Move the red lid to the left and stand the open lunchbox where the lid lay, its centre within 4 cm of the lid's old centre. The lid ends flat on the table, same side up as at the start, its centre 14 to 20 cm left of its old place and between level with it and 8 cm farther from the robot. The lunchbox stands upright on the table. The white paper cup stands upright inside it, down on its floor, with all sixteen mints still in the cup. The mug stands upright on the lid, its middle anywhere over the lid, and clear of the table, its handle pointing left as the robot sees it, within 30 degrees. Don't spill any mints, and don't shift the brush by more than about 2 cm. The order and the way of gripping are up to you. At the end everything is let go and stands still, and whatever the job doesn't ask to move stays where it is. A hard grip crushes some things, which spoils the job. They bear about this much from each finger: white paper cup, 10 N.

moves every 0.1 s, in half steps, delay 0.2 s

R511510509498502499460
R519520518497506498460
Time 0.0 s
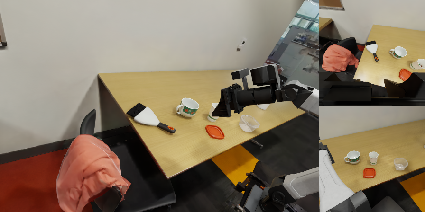C534 R587585390447565554573502569074

R539540532493510496468
R556562543490514494490
R575594554483516490507
R587618557476518486500
R592630561472518484500
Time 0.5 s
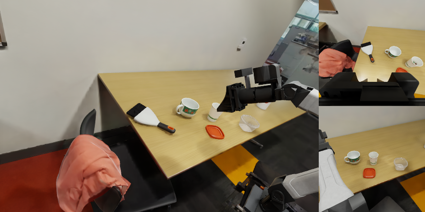C534 R593586398451563560579503561028

R593640562470518484500
R594640561469518486500
R595638559469518489500
R596636557471518490500
R596636554471518490500
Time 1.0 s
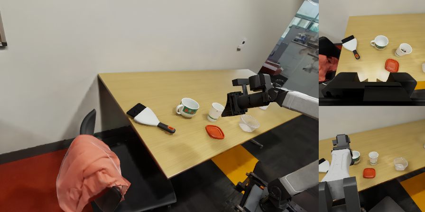C534 R613604416468573561590503544026

R596634554468520491500
R595626559470520492500
R593608571478522494500
R590596576484522493500
R580586566485520494500
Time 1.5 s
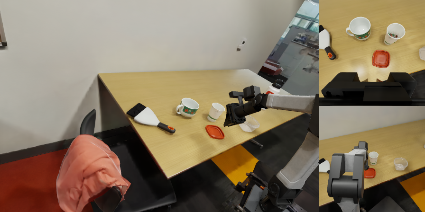C534 R633628431483584551597504526026

R574582556484518493500
R559570537485514494500
R548558524487510495500
R530544504489506496500
R517536494490502497500
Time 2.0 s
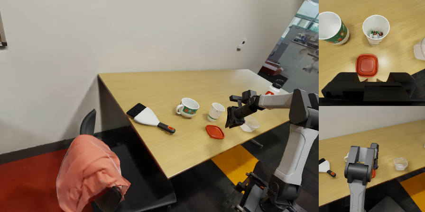C534 R647640446491587548599503513026

R510530487490500497500
R507530488490500497500
R507530488490500497500
R507530488490500497500
R507526488491500499500
R505518491494500499500
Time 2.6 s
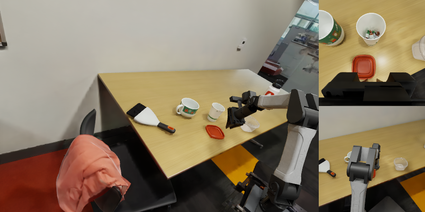C534 R649643447493588547599502511026

R505506496
hold
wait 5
R500508512
R503514523
R503530539
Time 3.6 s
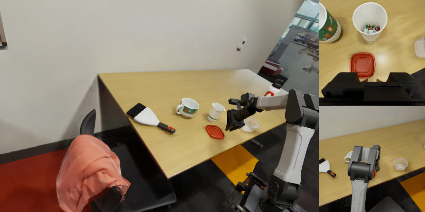C534 R650646446494590544599502511026

R506544545
R504550540
R503548530
R500536519
R500524516
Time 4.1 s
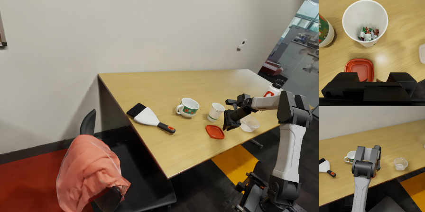C534 R651653453494590543599502511026

R500518512
R500518512
R499514509
R499510506
R499504506
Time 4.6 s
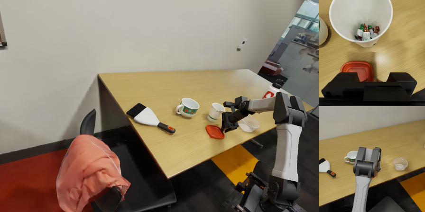C534 R651658455494590543599502511026

R499506506
R499506506
R499504506
R500504504
R499506502
R500504500
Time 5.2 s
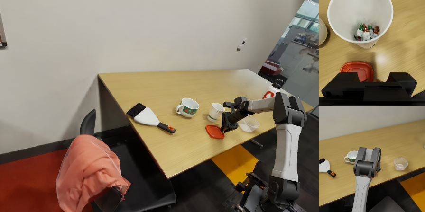C534 R651658455494590544599501511026

R499506497
R499504497
R500504496
R500504496
R500504496
R499504497
R500504496
R499504497497502501474
R499504497497502501474
R502504497497502501488
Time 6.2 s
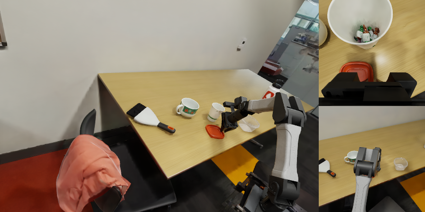C534 R651658456494589544599502511019

R502502497498502499494
R501502498498502499494
R501502498498502499494
R502486501500502500494
R501470503503500499494
R499460502
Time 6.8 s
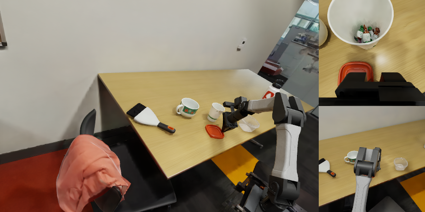C534 R651658456493589544599502511007

R496450500503500499494
R492442498
R486434501506500501494
R487436506509500501494
R487436513512500503494
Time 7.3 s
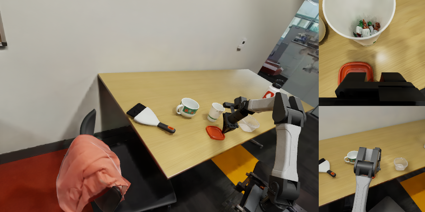C534 R651658453494592540599502510007

R492436518515500502494
R492436518515500502494
R489436519513500501494
R489436519513500501494
R492440518513500501494
R493452516512500503494
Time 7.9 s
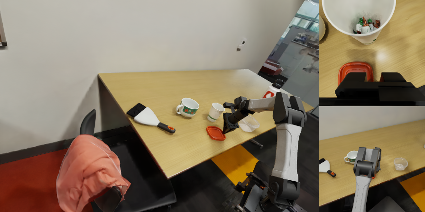C534 R651657452495592538600502510007

R492472509506500501494
R492494502
R494506499
R497508498
R500508500
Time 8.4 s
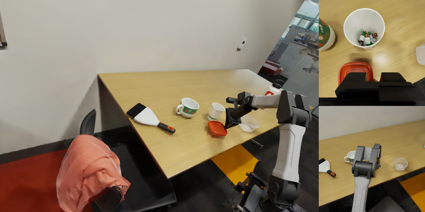C534 R651649454495590544600502509007

R503508499
R503506499
R501506498
R503506499
R502506501
R502506501
R502506501
R502506501
R501506498
R501508498
R501508498
R486506489500496500494
R469504482500492500494
